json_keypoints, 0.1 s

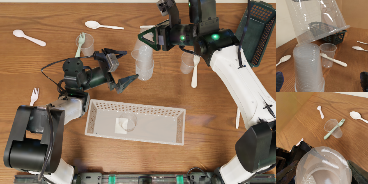R 423 3 286, 30 83 -46, 67 -53 -52, 54. L 368 56 190, 41 -91 -6, -91 -41 0, 90. Camera 25 35 904, 33 -1 -94, 0 -100 1
{"right": {"points": [386.0, -97.0, 341.8, 397.7, 22.7, 305.6, 447.3, -16.9, 266.9]}, "left": {"points": [319.2, 165.8, 197.6, 317.7, 34.0, 190.1, 418.0, 78.7, 189.7]}}

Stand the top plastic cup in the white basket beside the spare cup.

{"right": {"points": [389.6, -103.3, 342.3, 401.6, 18.0, 312.4, 442.0, -20.2, 264.3]}, "left": {"points": [292.2, 163.7, 229.2, 309.1, 32.7, 224.8, 402.9, 91.8, 222.2]}}
